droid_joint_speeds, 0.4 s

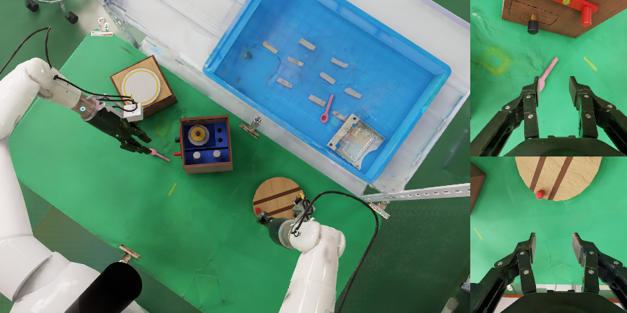R joints 141 -61 -133 61 -44 -76 116, 394 -206 188, -5 21 -98, -17 -97 -19, 49. L joints -105 36 114 -40 28 75 -16, 378 249 82, 9 -62 -78, -65 -63 42, 40. Camera 329 -141 1539, 13 10 -99, 60 -80 0

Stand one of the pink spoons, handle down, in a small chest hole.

[0.00, 0.00, 0.00, 0.00, 0.00, 0.00, 0.00, 0.46, 0.12, 0.01, 0.01, 0.10, -0.05, -0.02, -0.04, 0.57]
